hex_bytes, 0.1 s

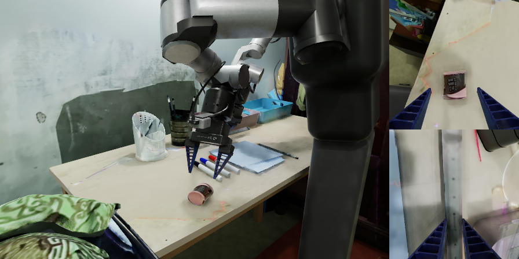R 114 400 1146, -33 94 11, -56 -28 78, 25. L 16 354 694, -27 83 -49, -86 1 51, 74. Camera 435, 0 32 95, 100 1 0

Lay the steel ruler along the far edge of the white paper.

8057F88177FC7FF7EEFFF81780180F7FC8037F447E
